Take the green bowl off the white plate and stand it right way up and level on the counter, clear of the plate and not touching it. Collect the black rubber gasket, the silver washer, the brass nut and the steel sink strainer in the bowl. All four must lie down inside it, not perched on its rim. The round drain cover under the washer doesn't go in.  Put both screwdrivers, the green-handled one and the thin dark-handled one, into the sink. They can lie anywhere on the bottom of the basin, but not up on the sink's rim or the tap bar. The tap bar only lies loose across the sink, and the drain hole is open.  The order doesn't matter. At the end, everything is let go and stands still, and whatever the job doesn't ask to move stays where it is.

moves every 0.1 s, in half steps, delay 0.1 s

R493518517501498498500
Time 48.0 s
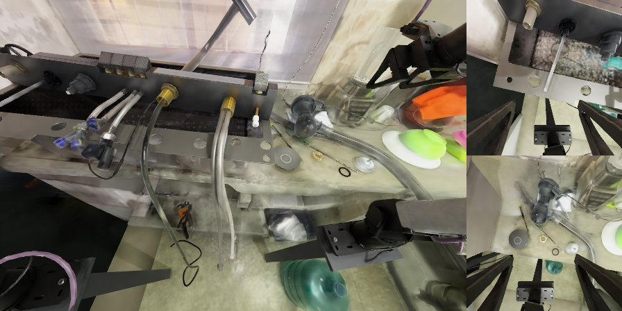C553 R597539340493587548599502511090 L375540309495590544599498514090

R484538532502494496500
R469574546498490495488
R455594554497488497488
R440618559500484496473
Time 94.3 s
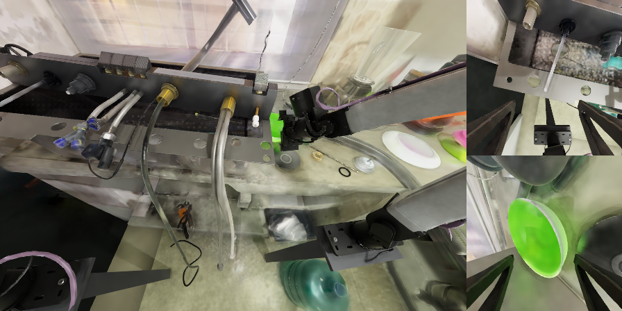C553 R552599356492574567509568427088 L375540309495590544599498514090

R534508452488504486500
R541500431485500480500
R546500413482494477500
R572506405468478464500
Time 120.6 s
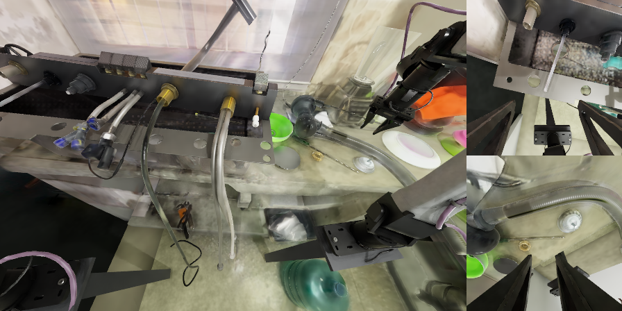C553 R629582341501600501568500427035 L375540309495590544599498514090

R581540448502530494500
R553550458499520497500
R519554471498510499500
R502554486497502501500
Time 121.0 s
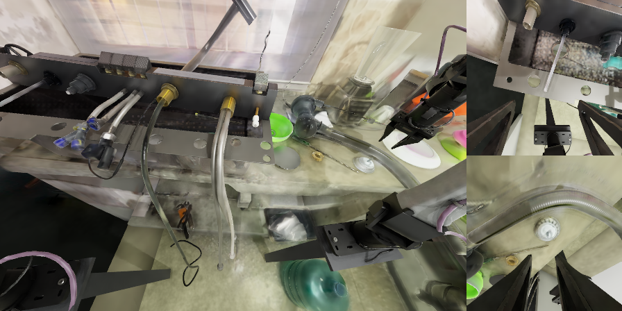C553 R641589333501600501556500417035 L375540309495590544599498514090

R497538492
R496524494
R496512494
R495508491
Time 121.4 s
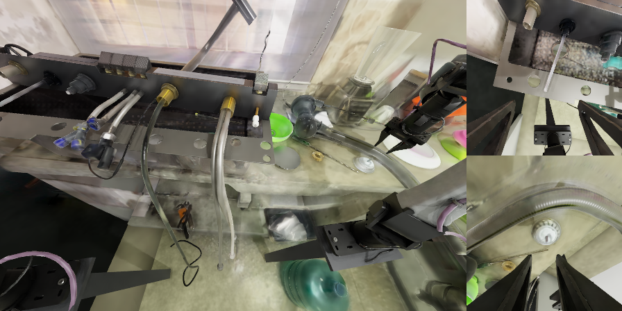C553 R641592334502600501556500417035 L375540309495590544599498514090

R492508488
R492508488
R494506489
R496500494
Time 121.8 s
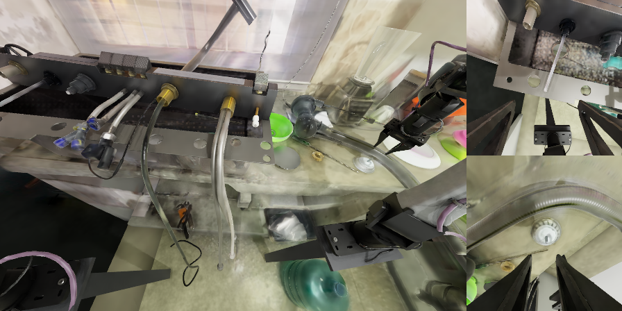C553 R640594333501600500556500417035 L375540309495590544599498514090

R499498497
R498496499
R501496498
R501496498
R501496498
R500494500
R502494501
R502496501
R502496501
R500496500
hold
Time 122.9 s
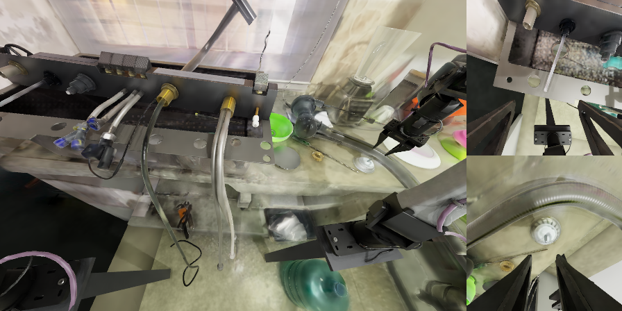C553 R640594332501600500556500417035 L375540309495590544599498514090

hold
hold
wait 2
R505524504
R509548508500502500500
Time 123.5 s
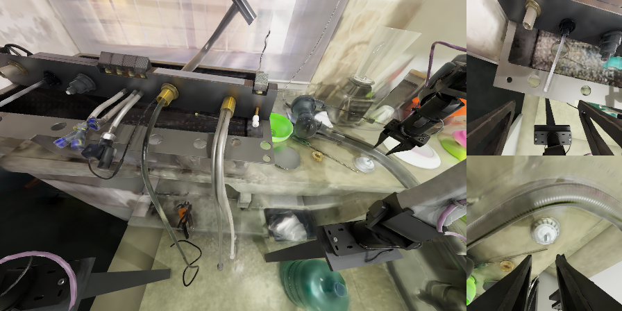C553 R640593333501600500556500417035 L375540309495590544599498514090

R510568507
R509582504
R504572500
R503556499
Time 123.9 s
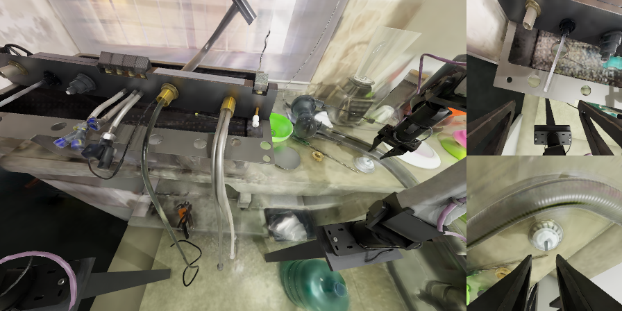C553 R640602332501600500556499417035 L375540309495590544599498514090

R506538502
R506530502
R506524502
R504522500
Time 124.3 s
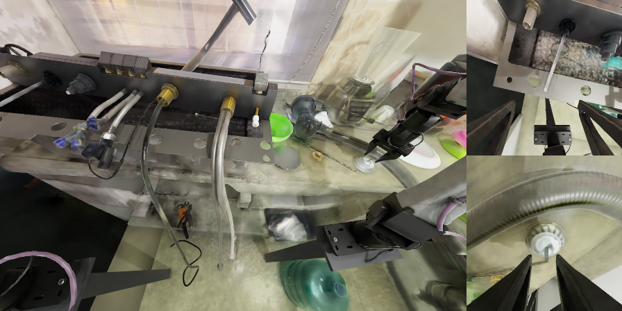C553 R640605332502600502556500417035 L375540309495590544599498514090

R503520499
R502520496
R502520496
R500518496
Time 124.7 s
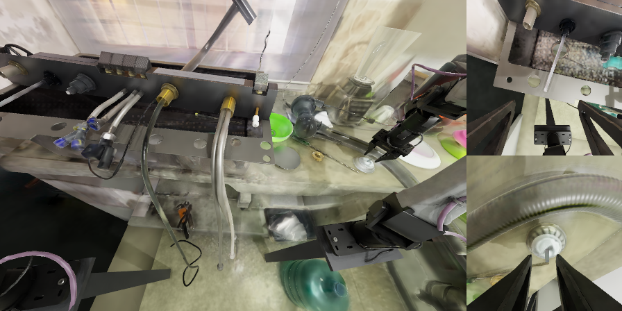C553 R640605333502600502556500417035 L375540309495590544599498514090

R500512496
R501504498
hold
hold
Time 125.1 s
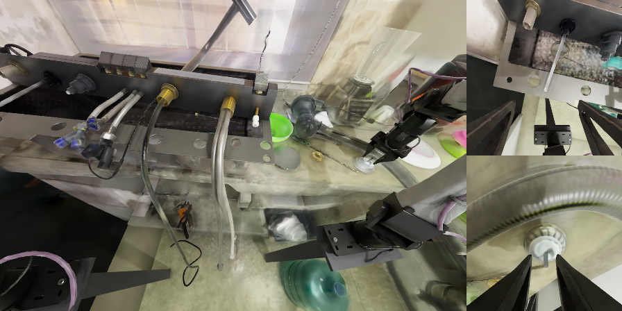C553 R640607332501600500555500417035 L375540309495590544599498514090

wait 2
R499498502500500500465
R500498500500500500465
R500498500500500500487
R499500502500500500494
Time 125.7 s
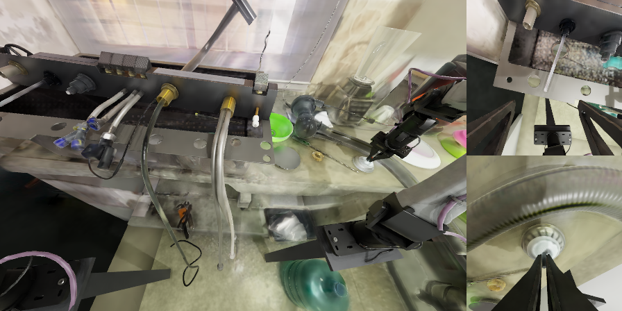C553 R640607332501600500555499417007 L375540309495590544599498514090

R499500502500500500494
R499500502500500500494
R498462499
R498426499503500499494
R480412491499490502494
R459406484498482506494
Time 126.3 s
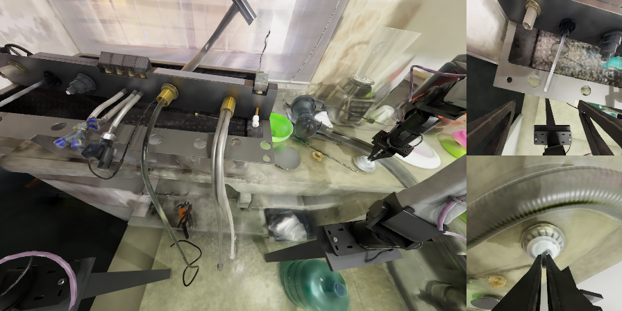C553 R640603332501600499556499417007 L375540309495590544599498514090

R428406469494474513494
R407408462491470520494
R378398475492462525494
R358386491493458527494
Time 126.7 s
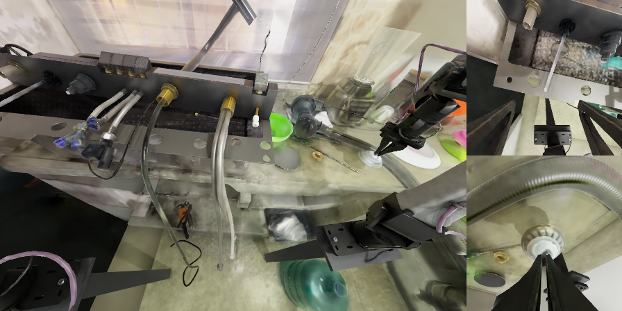C553 R631591328495600495566499425007 L375540309495590544599498514090

R345402520491458526494
R340422538489460526494
R340438548493462521494
R343448556497462518494
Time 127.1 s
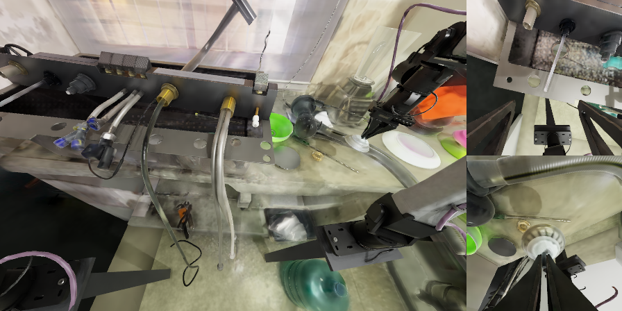C553 R608578338489599492584505445007 L375540309495590544599498514090

R344452559502460516494
R346452564509460515494
R347460567513458514494
R349470568516456513494
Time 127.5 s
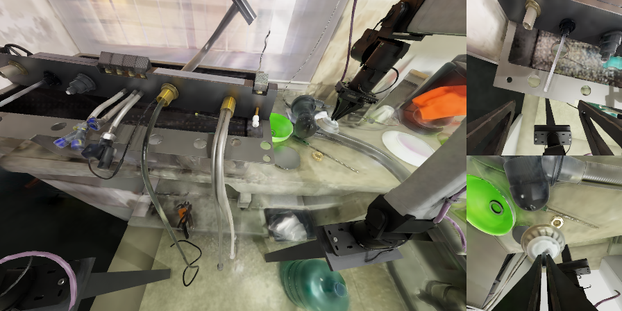C553 R583572352486599494594512469007 L375540309495590544599498514090

R346488579522454514494
R340502592529454515494
R351530593528458510494
R363552591525464507494
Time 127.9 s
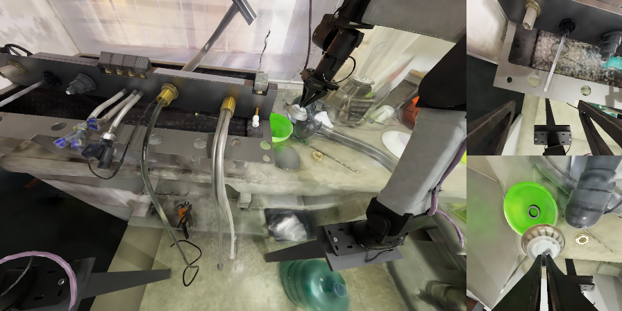C553 R559573367482598502598518495007 L375540309495590544599498514090

R405578564515476500494
R443592541507486494494
R472582525504494495494
R483574519504498495494
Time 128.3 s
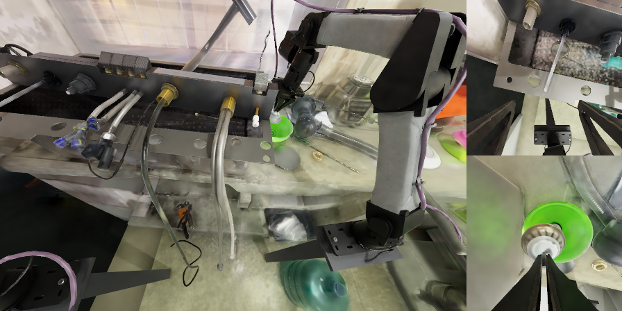C553 R547587373484599502599516505007 L375540309495590544599498514090

R491566516503498499494
R493562510
R496552505502500501494
R498542504
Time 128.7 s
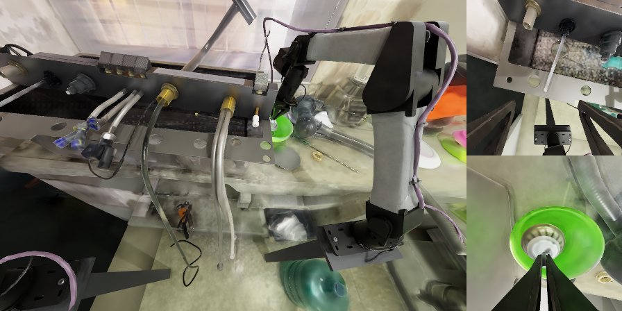C553 R548597374486599501599514505007 L375540309495590544599498514090

R497524507
R495514507
R493508506
R495506502
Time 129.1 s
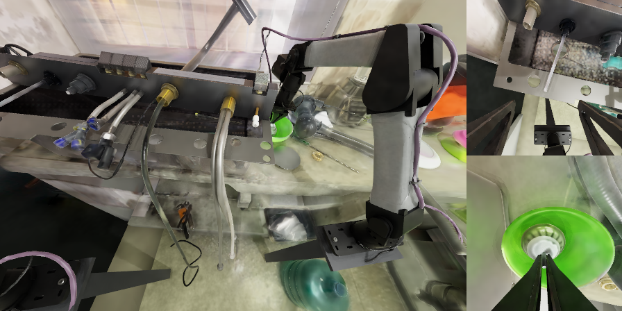C553 R548600374485599502599515505007 L375540309495590544599498514090

R496506500
R496506498
R496504498
hold
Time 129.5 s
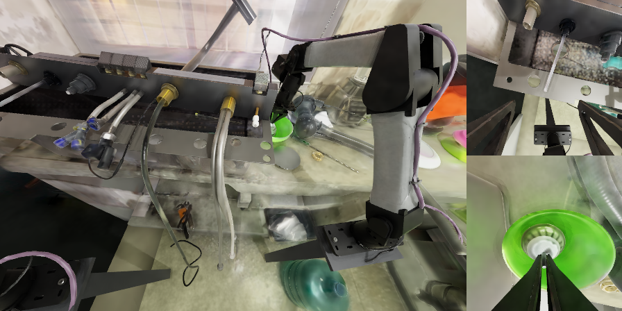C553 R548600375485599503599515505007 L375540309495590544599498514090

hold
hold
R500502500500500500524
R500502500498500499524
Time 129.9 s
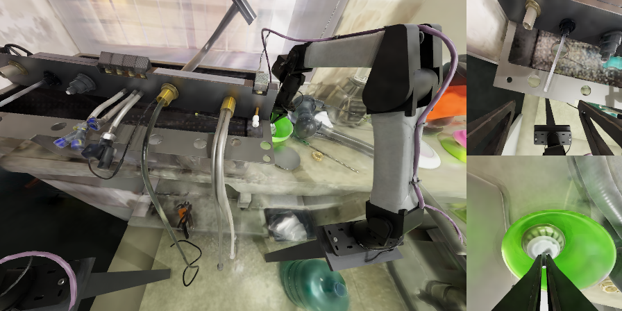C553 R548600375485599503599515505009 L375540309495590544599498514090

R501502498498500499518
hold
hold
hold
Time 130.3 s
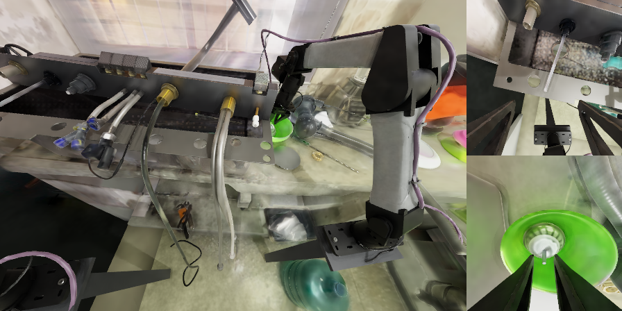C553 R548601374485599502599515505029 L375540309495590544599498514090

hold
hold
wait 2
R499496502
R498496504
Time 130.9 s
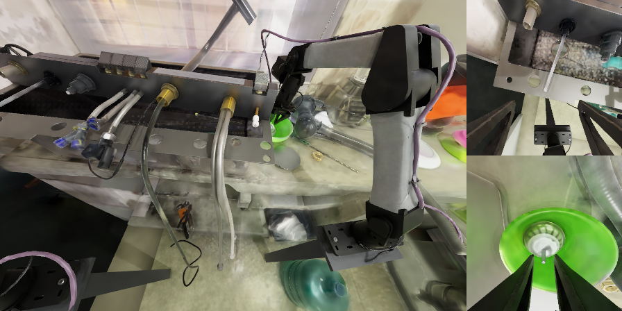C553 R548601374486599502599514505029 L375540309495590544599498514090

R498496504
hold
hold
hold
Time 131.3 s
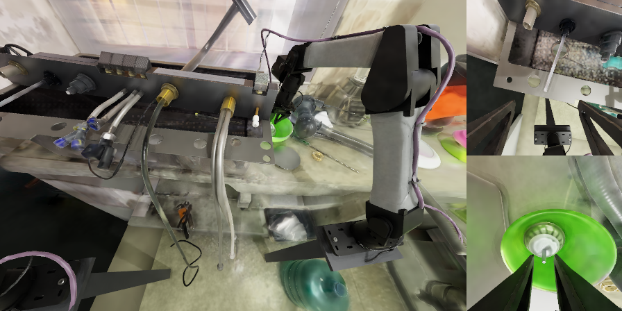C553 R548600374485599502599514505029 L375540309495590544599498514090

R512456498502500501500
R523414497504500502500
R538390488506508502500
R553380479504518500500
R579398449500532496500
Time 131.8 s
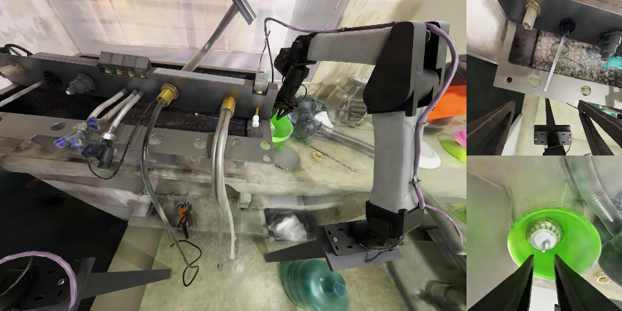C553 R551592374486599502599514503029 L375540309495590544599498514090

R596418428493544491500
R616450419496558489515
R626472426499568487515
R634498427502572486521
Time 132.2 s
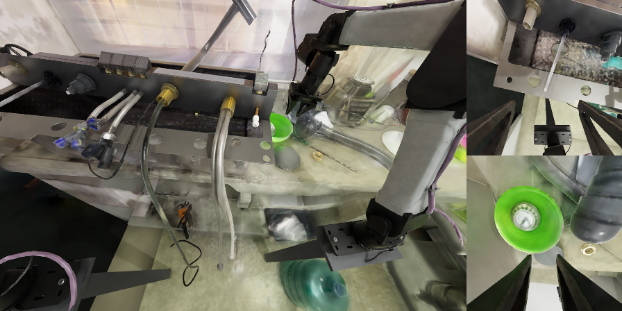C553 R567583361490600500597509479043 L375540309495590544599498514090

R633512433506574487513
R625526432507570488514
R616534433510568487508
R582544451509552489500
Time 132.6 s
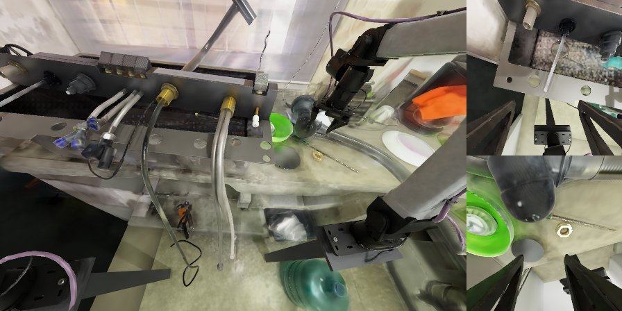C553 R588588347497600498584501446063 L375540309495590544599498514090

R554552465508538491500
R524552489509520495500
R510548498508510497500
R502526505508506497500
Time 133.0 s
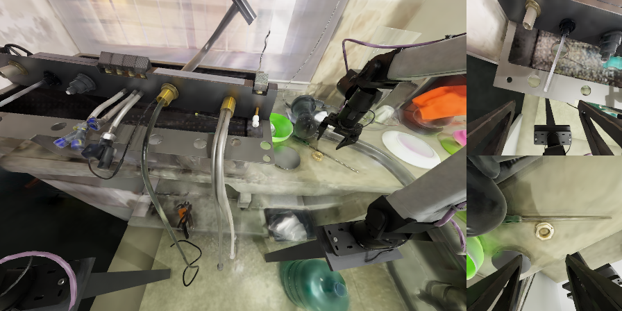C553 R594597340500600497576498435063 L375540309495590544599498514090

R501514507508504497500
R504508502505504498500
R505508498
R505506493
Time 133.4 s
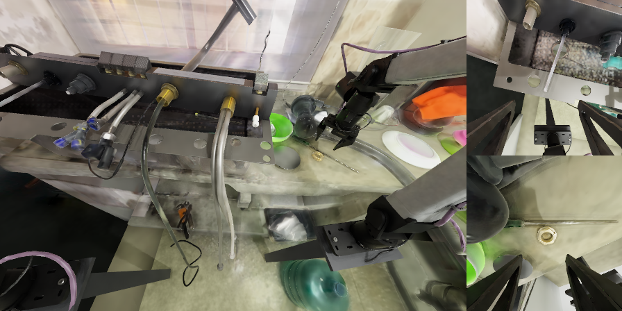C553 R594598342500600500576500435063 L375540309495590544599498514090

R503506493
R503504493
hold
R502496501
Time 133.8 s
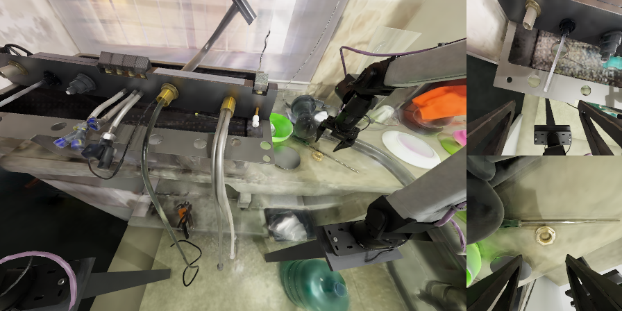C553 R594599341500600499575499434063 L375540309495590544599498514090

R501494503
R502494501
R500494500
R500494500
R500496500
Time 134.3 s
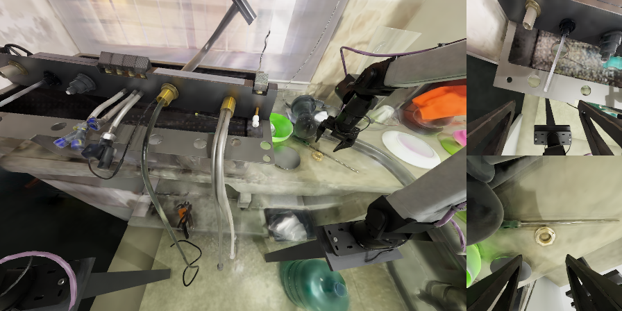C553 R595599341501600500575500434063 L375540309495590544599498514090

hold
hold
hold
R500530504
R502560510498502499500
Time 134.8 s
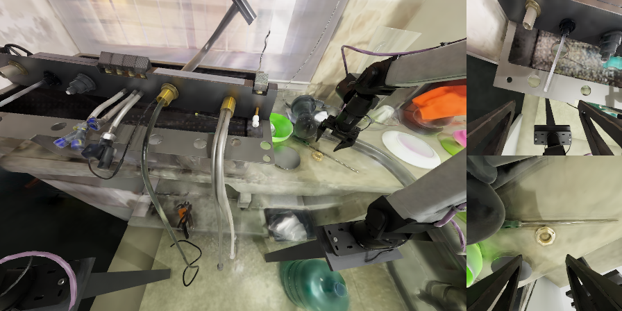C553 R595599341501600501575500434063 L375540309495590544599498514090

R505580509
R506592507
R505574504
R505550504500502500500
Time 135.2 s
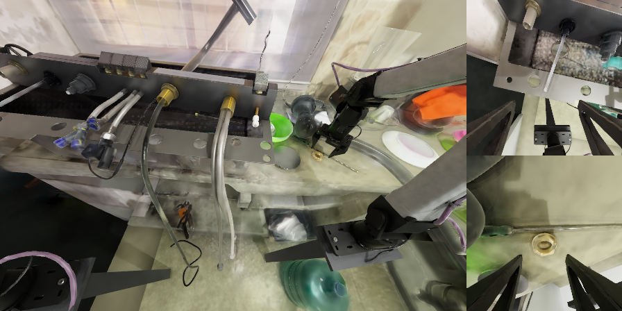C553 R595610340501600498575498433063 L375540309495590544599498514090

R504528511503502499500
R505520509503502499500
R506520502
R504518500
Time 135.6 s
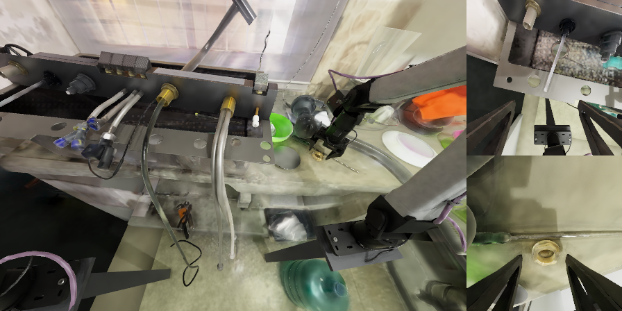C553 R595612341501600502575500433063 L375540309495590544599498514090

R503516499
R503516497
R503514497
R503508497
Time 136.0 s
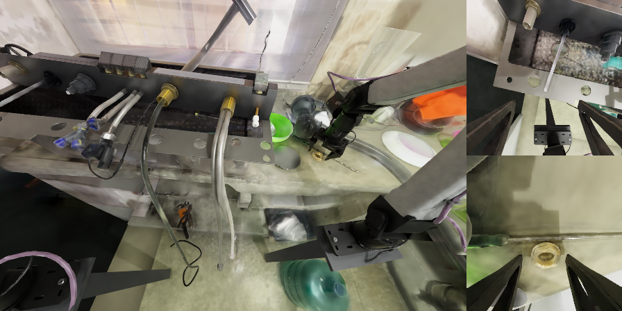C553 R595613341501600501574500433063 L375540309495590544599498514090

R501504498
hold
hold
R500500500500500500466
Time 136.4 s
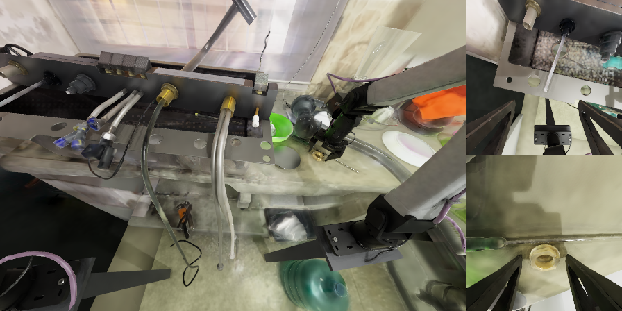C553 R595614341501600500574499433063 L375540309495590544599498514090

R500500500500500500466
R500500500500500500483
R500500500500500500486
R500500500500500500486
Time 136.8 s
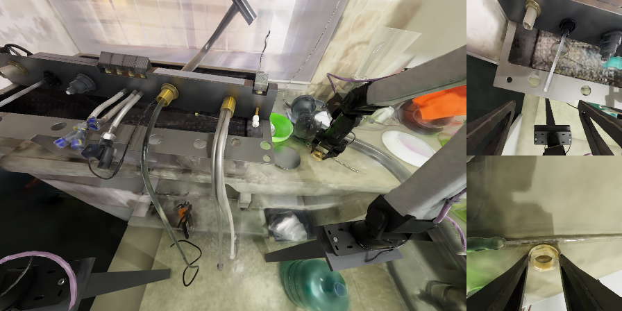C553 R595614341501600500574499433045 L375540309495590544599498514090

R500500500500500500486
R498464499502498501490
R497428497
R482404486498488506490
R469386482499478508490
R441374481497452512490
R418370478492430514490
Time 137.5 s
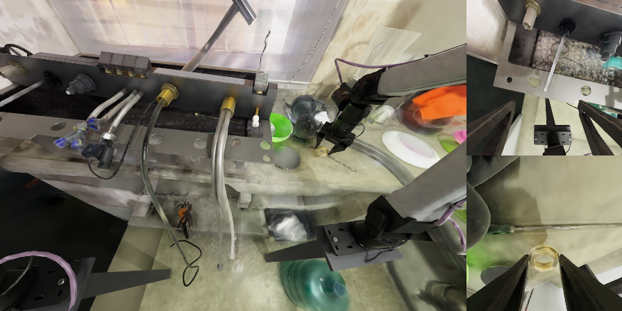C553 R594601340501600500578499437045 L375540309495590544599498514090

R390388507487396514490
R380410531488372512490
R379436554493358506490
R384458561500352500490
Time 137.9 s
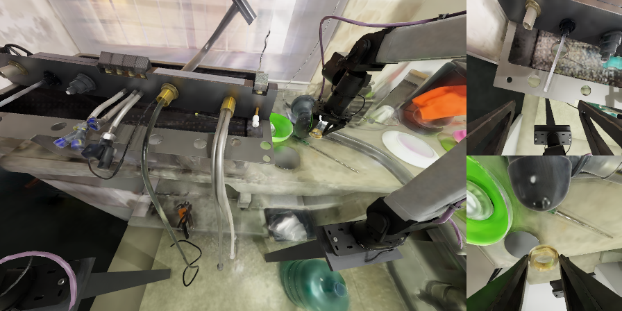C553 R576586351498600499599502488045 L375540309495590544599498514090

R394476563507360499490
R401486568514370497490
R420518559512402497490
R434544552512430498490
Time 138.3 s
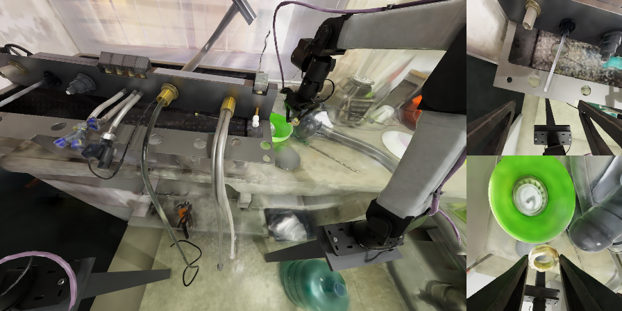C553 R558585363498600503588501548045 L375540309495590544599498514090

R462568527503458499490
R480576515500476500490
R493570506498488499490
R498564499497494501490
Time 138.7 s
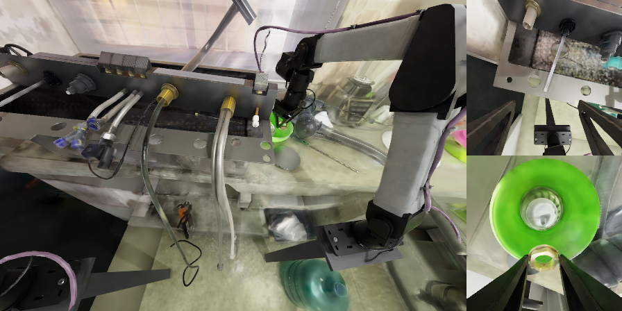C553 R555598365500600500580500560045 L375540309495590544599498514090

R497548503
R498536504503498503490
R495520507
R493510506
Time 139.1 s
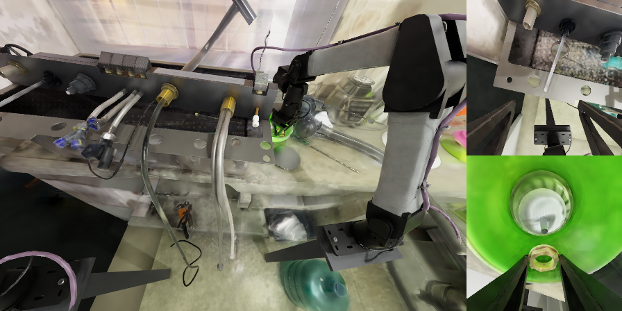C553 R555604365500600500580500560045 L375540309495590544599498514090

R493504506
R495502502
R496502500
R494502498
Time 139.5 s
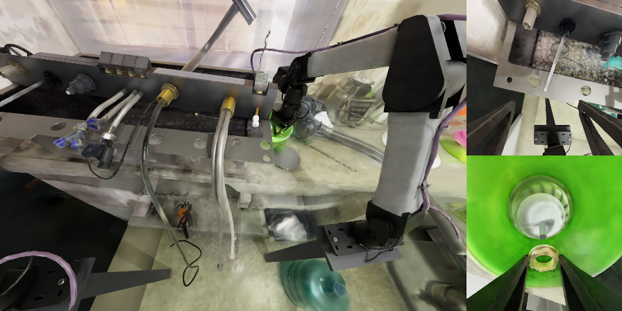C553 R555605366499600501580500560045 L375540309495590544599498514090

R496502498
R496502498
hold
hold
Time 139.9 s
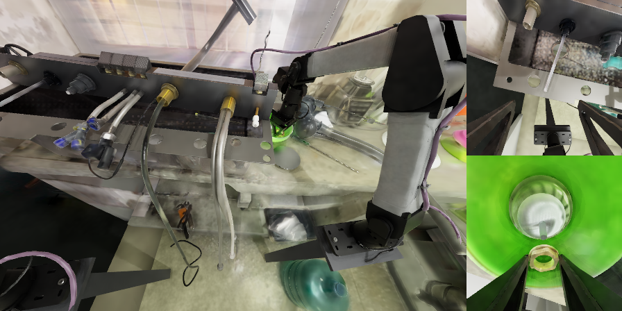C553 R555605366500600501579500561045 L375540309495590544599498514090

hold
hold
R498500499500500500514
R498500499500502500511
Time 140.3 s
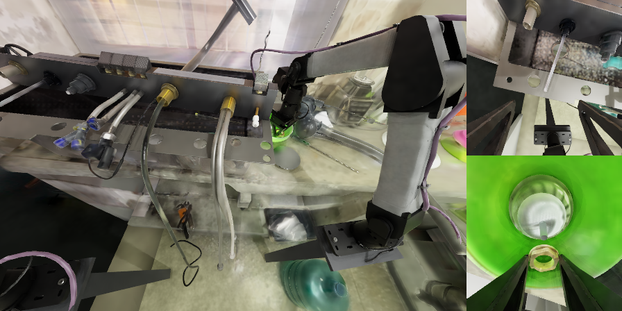C553 R555605365500600501579500561046 L375540309495590544599498514090

R500500500500502500508
hold
hold
hold
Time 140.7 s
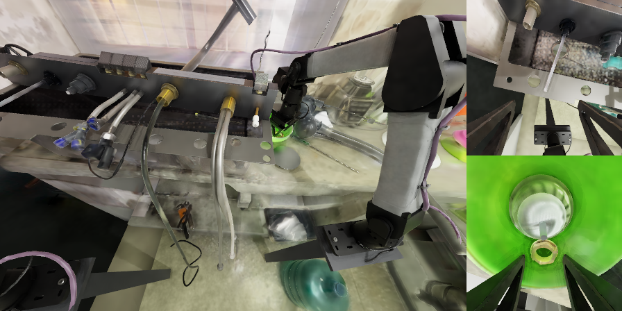C553 R555605365500600501579500561055 L375540309495590544599498514090

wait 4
R502456496
R502414494502500501500
R503392493503498503500
R505380493506496507500
R518378484505492513500
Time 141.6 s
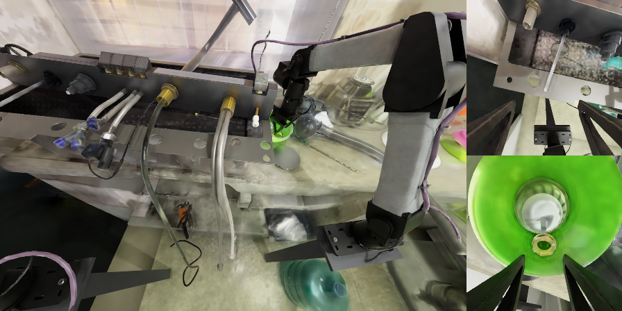C553 R555597365500600500579500561055 L375540309495590544599498514090

R529378478505486519500
R553396458500478524500
R567412440495470526500
R592434424497464532495
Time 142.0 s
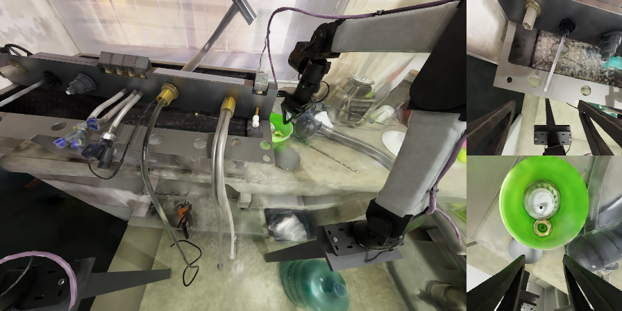C553 R562584362490600500576507565055 L375540309495590544599498514090

R606450415498460536495
R623470427509464539489
R628480442522466540492
R630492447534468537488
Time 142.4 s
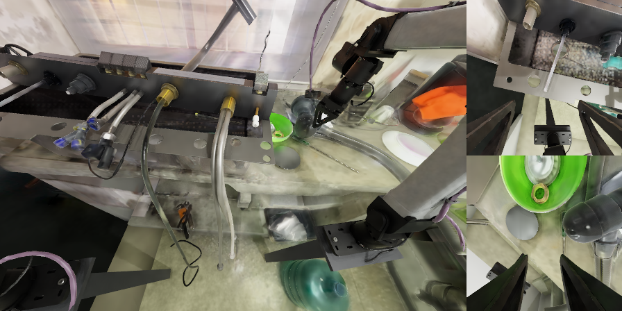C553 R585582350474597496568521570043 L375540309495590544599498514090

R630498452544470534492
R633506450552476525487
R638512448557482518491
R628524446559488506495
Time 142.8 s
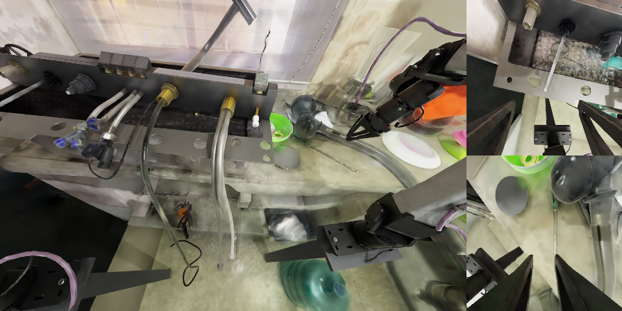C553 R610586339460591511565520573027 L375540309495590544599498514090

R620532449560492498500
R570544469548490495500
R530550491535490495500
R494542515524486495500
